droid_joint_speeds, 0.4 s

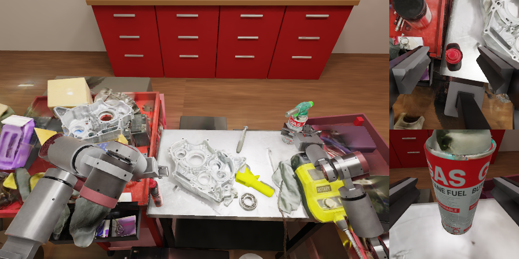R joints 132 -69 -98 -86 -1 65 28, 681 -361 114, 91 -8 -40, -9 -100 1, 81. L joints -4 81 -26 -109 -81 123 -121, 368 219 183, 37 7 -93, 19 -98 1, 58. Camera -7 45 857, 66 4 -75, 4 -100 -1

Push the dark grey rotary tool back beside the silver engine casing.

[-0.13, -0.01, 0.05, -0.47, -0.02, 0.35, -0.01, 0.00, 0.00, 0.00, 0.00, 0.00, 0.00, 0.00, 0.00, 0.28]
